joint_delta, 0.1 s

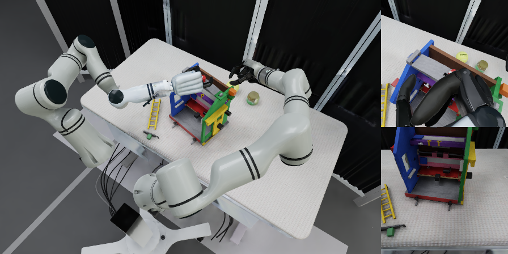R joints 65 -59 38 -57 -13 -38 -21, 490 -92 304, -53 74 -41, 85 50 -18, 30, tips -17 96 111, -32 122 134, -29 87 77, -41 86 60, -60 81 54. L joints -59 -86 -23 -123 48 69 -222, 438 25 296, 75 17 -63, 34 -93 15, 95, tips 24 71 132, 41 154 140, 36 84 80, 48 85 63, 64 81 53. Camera -136 -338 976, 46 31 -83, 57 -82 0

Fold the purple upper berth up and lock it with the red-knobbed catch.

R528456537553489465420507t500500500i500500500m500500500 L524470576500593537571507t500500500i500500500l500500500
